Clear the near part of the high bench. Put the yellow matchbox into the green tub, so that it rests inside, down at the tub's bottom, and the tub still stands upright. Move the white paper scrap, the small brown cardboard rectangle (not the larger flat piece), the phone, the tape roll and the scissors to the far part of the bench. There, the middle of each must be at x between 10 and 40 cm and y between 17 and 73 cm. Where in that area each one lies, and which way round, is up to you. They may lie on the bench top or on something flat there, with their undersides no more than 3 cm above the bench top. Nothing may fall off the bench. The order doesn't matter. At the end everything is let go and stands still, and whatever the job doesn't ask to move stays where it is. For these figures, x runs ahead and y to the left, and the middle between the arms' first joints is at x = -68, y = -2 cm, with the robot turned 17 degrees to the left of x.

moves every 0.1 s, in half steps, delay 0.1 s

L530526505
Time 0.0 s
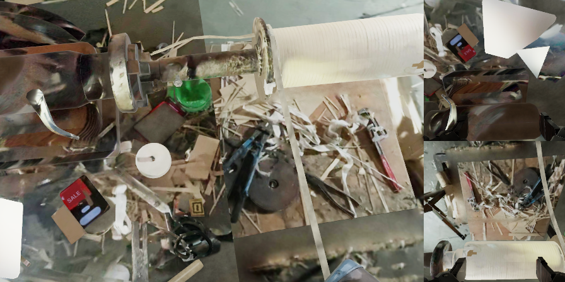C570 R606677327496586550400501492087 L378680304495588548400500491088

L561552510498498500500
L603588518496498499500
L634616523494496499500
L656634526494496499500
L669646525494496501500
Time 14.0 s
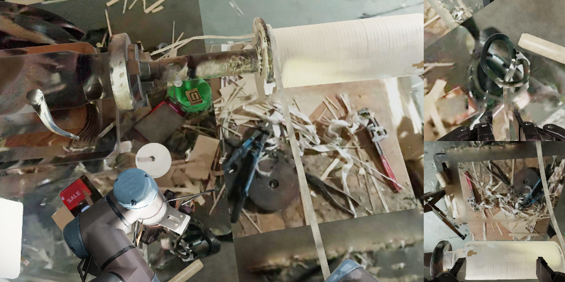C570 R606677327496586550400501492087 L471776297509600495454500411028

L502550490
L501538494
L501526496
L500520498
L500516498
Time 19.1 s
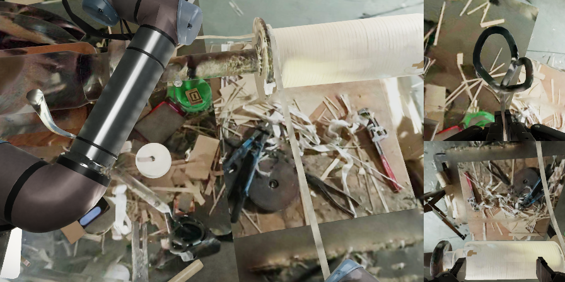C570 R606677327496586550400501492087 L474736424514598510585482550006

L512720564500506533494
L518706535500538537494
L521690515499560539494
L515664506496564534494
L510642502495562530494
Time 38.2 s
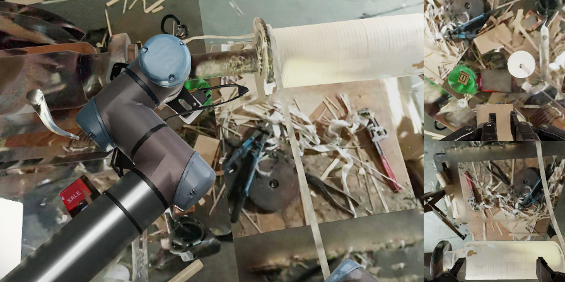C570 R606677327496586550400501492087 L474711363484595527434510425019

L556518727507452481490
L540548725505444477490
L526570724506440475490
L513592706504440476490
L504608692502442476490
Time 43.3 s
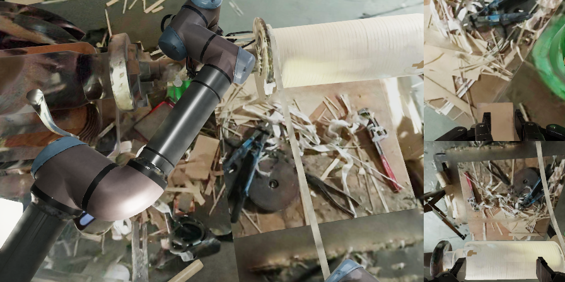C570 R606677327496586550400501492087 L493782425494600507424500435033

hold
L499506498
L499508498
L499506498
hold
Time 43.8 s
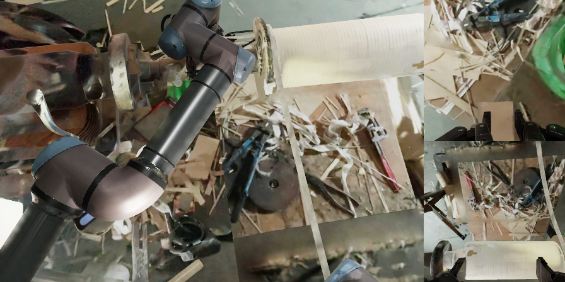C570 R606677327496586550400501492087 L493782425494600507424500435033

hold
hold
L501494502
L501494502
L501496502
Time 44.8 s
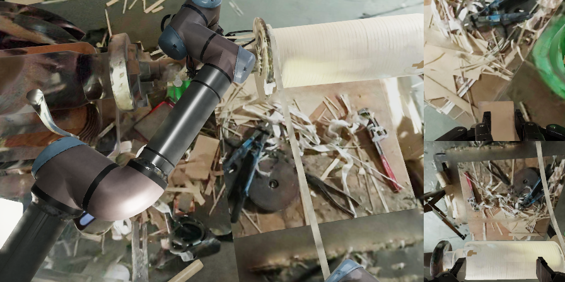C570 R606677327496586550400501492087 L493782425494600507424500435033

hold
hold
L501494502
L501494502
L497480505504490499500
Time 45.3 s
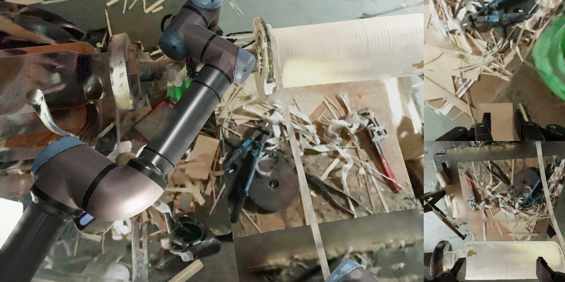C570 R606677327496586550400501492087 L493783425494600507424500435033

L494464507506482499500
L479470520511454496500
L466476533518430494500
L451464542521412490500
L442446546521402489500
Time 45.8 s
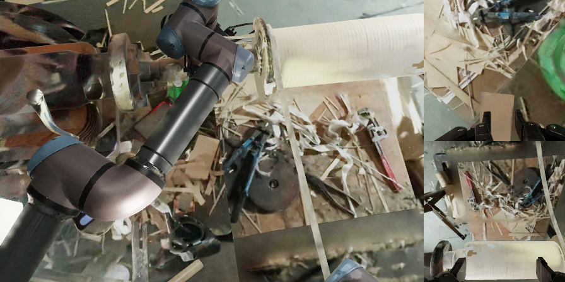C570 R606677327496586550400501492087 L491779428494599511439505421033

L438398535517414488500
L440354521513426487500
L446320494509452490500
L452298468506472493500
L461292438503490497540
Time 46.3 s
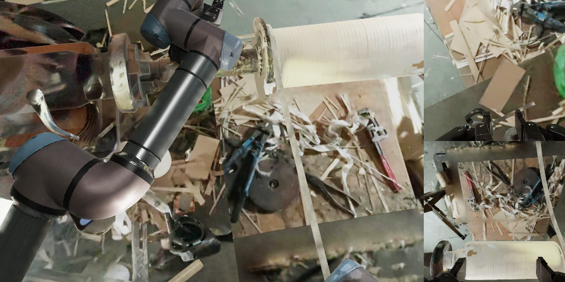C570 R606677327496586550400501492087 L482759431495598517474515405033

L469294413500500500540
L477310388500508502540
L484324367499512504540
L486352339501516506540
L486372316502518509525
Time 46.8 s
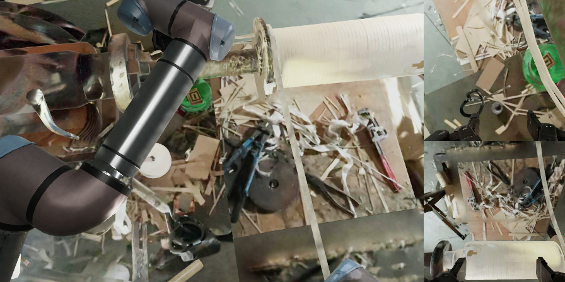C570 R606677327496586550400501492087 L479730416494598518472515405073

L480408296504520509515
L473438282504522509514
L459478279504524511500
L447508278504526511500
L429542284504530511500
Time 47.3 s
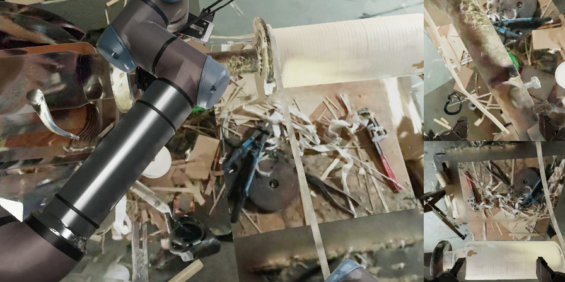C570 R606677327496586550400501492087 L475718385492598520461515409087

L413568291504532511500
L393592307503534513500
L379610322503534513500
L365626341501534513500
L355638357499534512500
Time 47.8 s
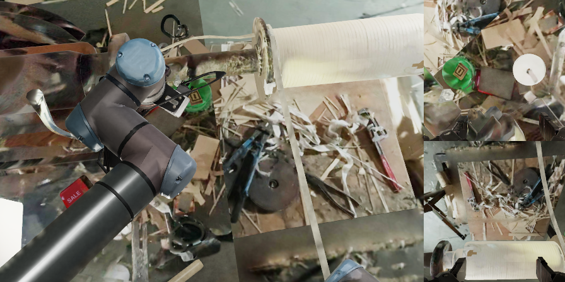C570 R606677327496586550400501492087 L460730356489597524445514418087

L344646375497536512500
L335652389495536511500
L335650408493536511500
L340646421491536510500
L353634437490534508500
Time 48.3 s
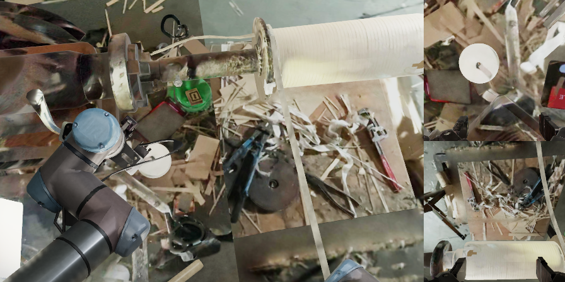C570 R606677327496586550400501492087 L437752339488596524430509429087

L364622448490532508500
L377610457490530506500
L385604463490528506500
L416578472493520504500
L445554481495514503500
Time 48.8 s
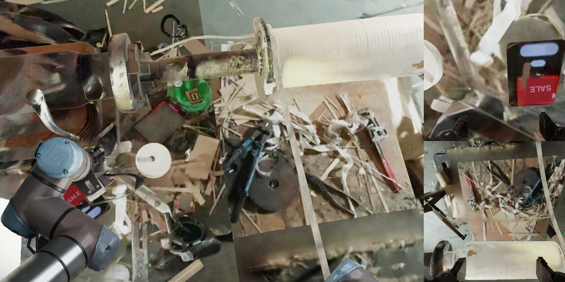C570 R606677327496586550400501492087 L417768332488597521419503441087

L468532488498508501500
L485518494
L493510496
L497506497
L499504498
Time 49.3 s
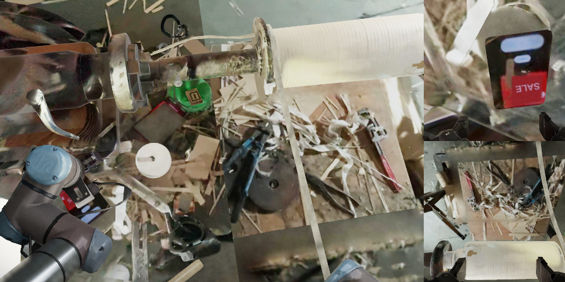C570 R606677327496586550400501492087 L414772331489597521417502444087

hold
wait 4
L467508499496500501500
L435516495493502503500
L429542504491496502500
L435566514494490501500
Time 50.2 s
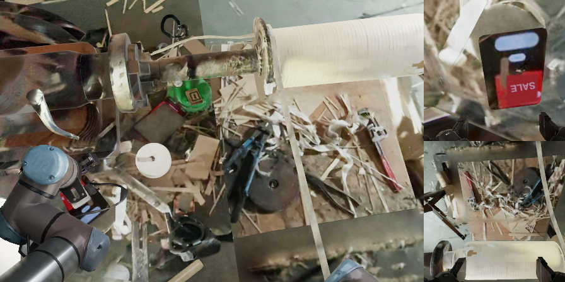C570 R606677327496586550400501492087 L409774330488597519417501444087

L458574513496490499500
L477572511498492500500
L490558506
L496544501
L498530500
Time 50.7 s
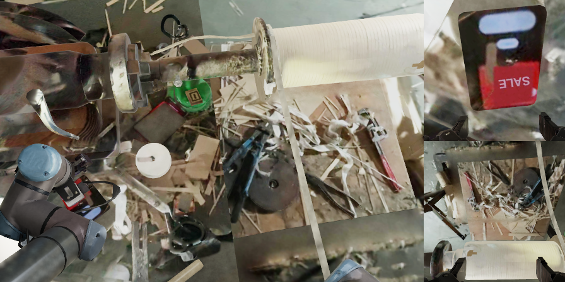C570 R606677327496586550400501492087 L404784331487598516420500441087

L498522500
L501514494
L506508491
L509504486
L514502483
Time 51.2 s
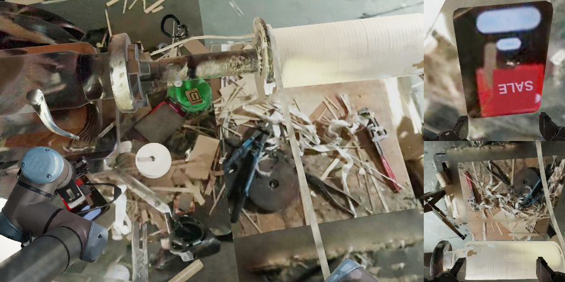C570 R606677327496586550400501492087 L404786331487598516420499440087

L514500483
L514498485
L509498488
L506498493
L503498497502500500460
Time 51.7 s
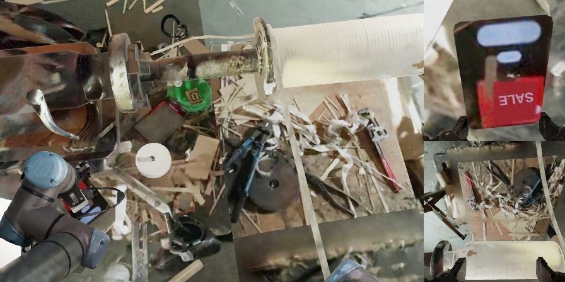C570 R606677327496586550400501492087 L406787328487598516420499440087

L502498499502500500460
L502498500502500500460
hold
L500498500500500498460
L500498500500500498460
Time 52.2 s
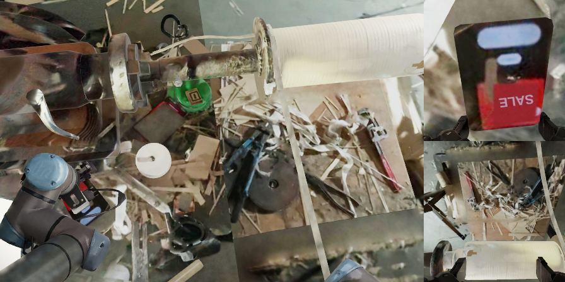C570 R606677327496586550400501492087 L407787328487598517420500440086

L500498500500500500460
hold
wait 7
L500478502
L498456500
L528422502504498499490
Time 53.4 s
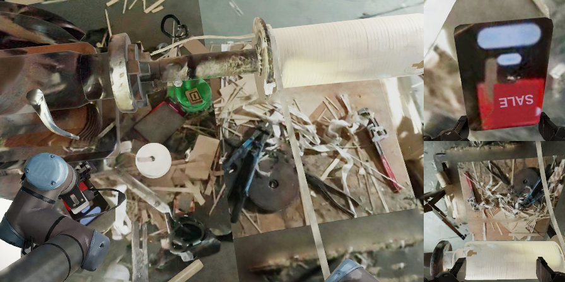C570 R606677327496586550400501492087 L407785328487598517420499440086

L556398505509494498490
L599378515512490494490
L632366525516486493490
L653360538514484493490
L663358549514482491490
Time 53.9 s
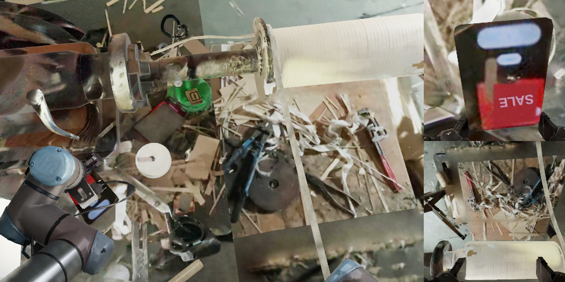C570 R606677327496586550400501492087 L419769330488597521423504437086

L668356564512480491490
L669356575511480488490
L666358590509476488490
L661362601508474485490
L653368618504468482490
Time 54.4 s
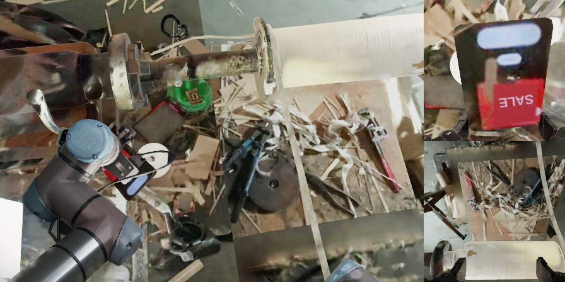C570 R606677327496586550400501492087 L444747342491596526431512429086

L648370631505462481490
L637380645501454478490
L624388654501448478490
L610400672500440475490
L596410687498434475490
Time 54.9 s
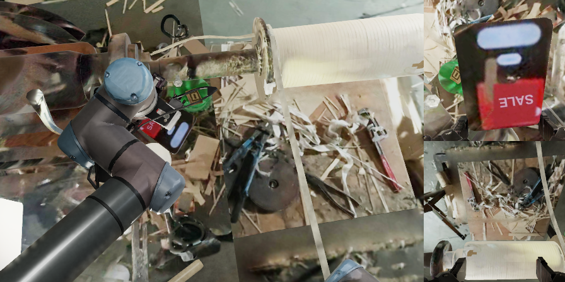C570 R606677327496586550400501492087 L466728363495596526450520416086

L578428703496430474490
L563442712494428474490
L542470725494428474490
L527492734493428476490
L511534733494438482490
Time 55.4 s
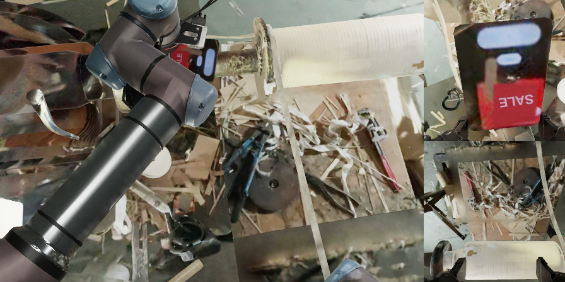C570 R606677327496586550400501492087 L476718395499597523487523404086

L500570730494448488490
L491618697496470499490
L486656665496488507490
L484682620494504515490
L486694587493514521490
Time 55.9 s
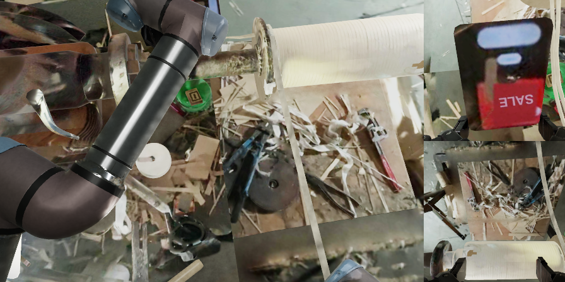C570 R606677327496586550400501492087 L477732426497598521506521402086

L486704552488516524490
L485708527486516525490
L484696508484510523490
L484682496485504521490
L485658494486500517490
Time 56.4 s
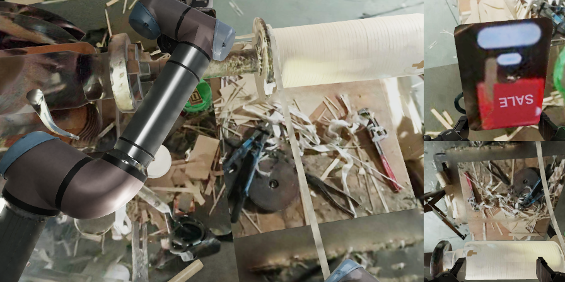C570 R606677327496586550400501492087 L475762432487598515497515401086

L482638498489498514490
L481610502492498508490
L480588506495498505490
L484560507
L486538507
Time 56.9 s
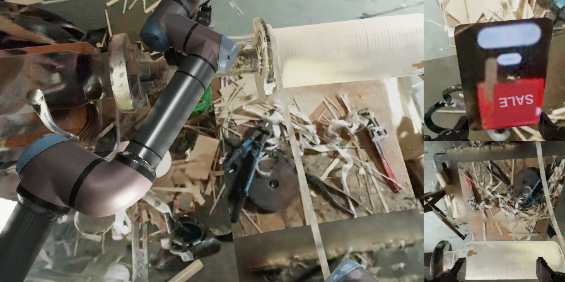C570 R606677327496586550400501492087 L472779431481598510497510401086

L491522504
L495512503
L495508503
L496506501
L498504501
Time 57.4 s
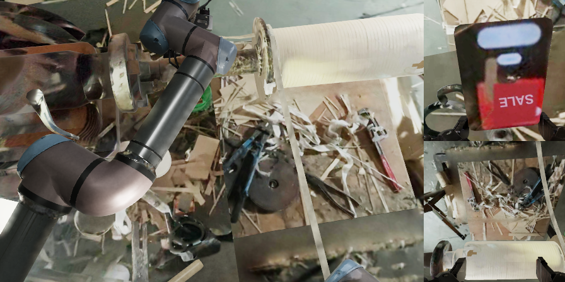C570 R606677327496586550400501492087 L472782432481598510497509400085

hold
hold
hold
hold
hold
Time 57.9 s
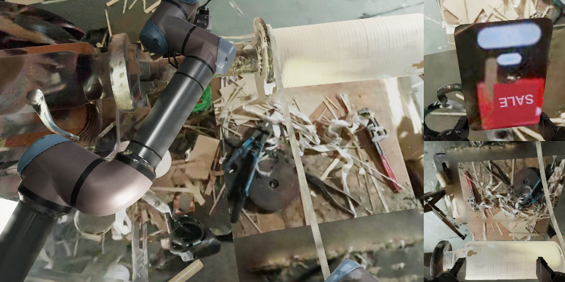C570 R606677327496586550400501492087 L471782432481598510497509400085

L500500498500500500514
hold
hold
L502496500
L501492502
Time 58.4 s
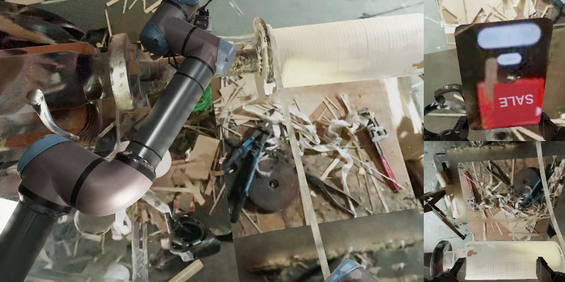C570 R606677327496586550400501492087 L471782432481598510497509400088

hold
hold
hold
hold
L500504498
